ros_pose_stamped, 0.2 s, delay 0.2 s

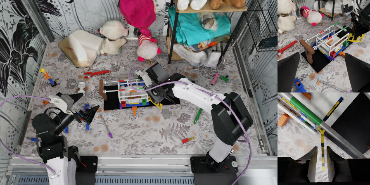R 293 -54 91, 33 34 -88, 71 -70 -1, 18. L 213 222 233, 78 -62 2, -62 -78 0, 89. Camera -157 -10 963, 49 3 -87, 1 -100 -3
right_pose: {position: {x: 0.2928, y: -0.0537, z: 0.0913}, orientation: {x: -0.896, y: -0.373, z: -0.222, w: 0.095}}
right_gripper: {position: 0.0184}
left_pose: {position: {x: 0.2126, y: 0.2219, z: 0.2327}, orientation: {x: 0.662, y: -0.232, z: 0.673, w: 0.233}}
left_gripper: {position: 0.0892}

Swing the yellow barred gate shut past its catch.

right_pose: {position: {x: 0.2844, y: -0.0681, z: 0.1528}, orientation: {x: -0.865, y: -0.329, z: -0.379, w: -0.020}}
right_gripper: {position: 0.0183}
left_pose: {position: {x: 0.2126, y: 0.2219, z: 0.2329}, orientation: {x: 0.662, y: -0.232, z: 0.673, w: 0.233}}
left_gripper: {position: 0.0902}
